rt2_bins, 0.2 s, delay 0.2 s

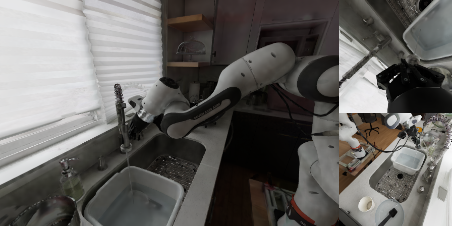R 741 114 211, 63 0 -78, -55 70 -45, 0. Camera 328 534 548, 40 -84 -36, -90 -43 0

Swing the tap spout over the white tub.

0 128 128 128 128 128 129 255
